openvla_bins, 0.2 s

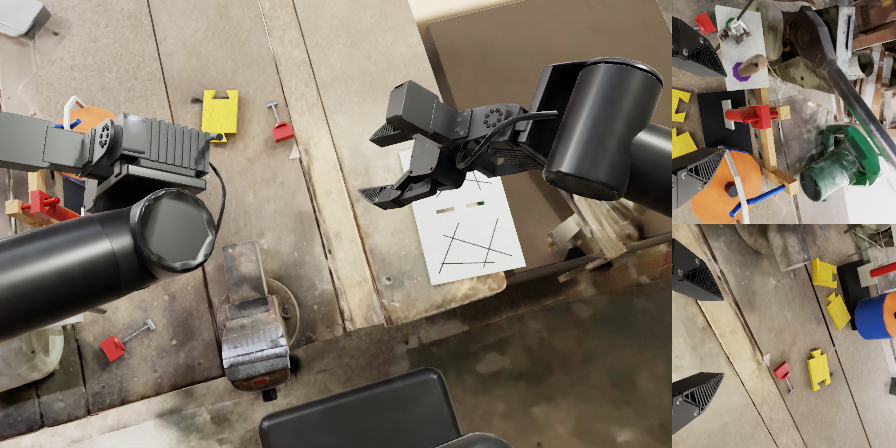R 50 -81 808, -60 6 80, 23 -94 24, 75. L -326 -24 719, -62 19 76, 0 -97 24, 75. Camera 890, 0 -25 -97

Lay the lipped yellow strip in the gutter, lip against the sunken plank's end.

128 128 128 128 128 128 186 141 136 146 127 133 135 187
